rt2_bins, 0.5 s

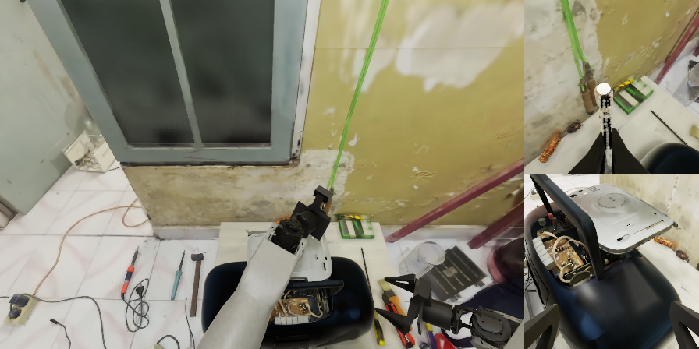R 363 -258 305, 46 78 -42, 86 -51 0, 87. L 585 -112 365, 65 -56 -51, -66 -75 0, 5. Base. Camera 156 61 1035, 65 1 -76, 0 -100 -1

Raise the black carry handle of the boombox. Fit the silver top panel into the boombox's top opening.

0 128 128 128 128 128 128 6 129 131 129 128 127 129 253 128 128 128
